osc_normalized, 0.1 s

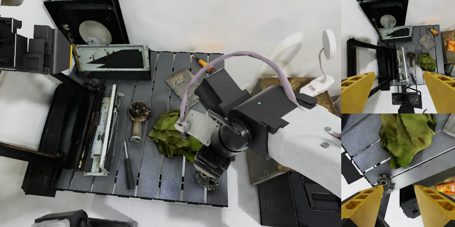R 210 -49 84, 7 17 -98, 90 -43 -2, 62. L 275 267 318, 50 -2 -87, -3 -100 0, 94. Camera 67 9 560, 44 9 -89, 10 -99 -5

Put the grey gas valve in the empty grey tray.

[-0.040, -0.004, -0.001, -0.021, 0.015, 0.012, -0.33, 0.000, 0.000, 0.000, 0.000, 0.000, 0.000, -1.00]
